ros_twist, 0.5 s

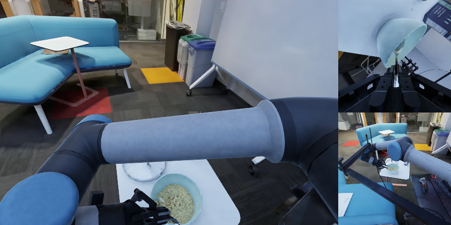R 359 521 108, -18 -90 -38, 61 -41 68, 7. Camera 228 639 543, 65 -49 -59, -53 -84 11

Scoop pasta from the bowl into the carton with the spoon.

twist: {linear: {x: 0.005, y: -0.025, z: 0.017}, angular: {x: 0.81, y: -0.21, z: -0.51}}
gripper: {position: 0.000}
